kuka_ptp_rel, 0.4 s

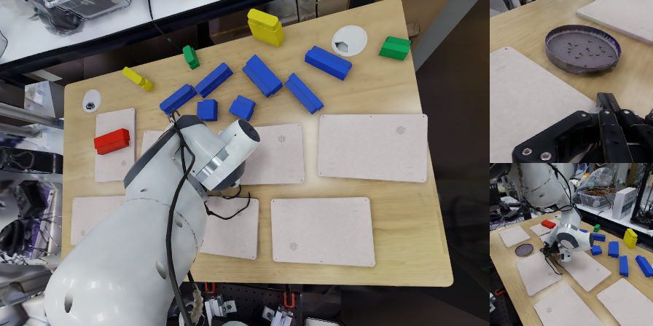R joints -11 38 13 -117 44 105 18, 409 202 29, -51 74 -44, 79 61 10, 2. Camera 459 -199 700, 9 28 -95, 7 -96 -28

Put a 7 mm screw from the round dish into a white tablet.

PTP_REL {A1 0.03, A2 0.23, A3 -0.03, A4 0.10, A5 -0.03, A6 0.14, A7 -0.09}
GRIP(0.0)
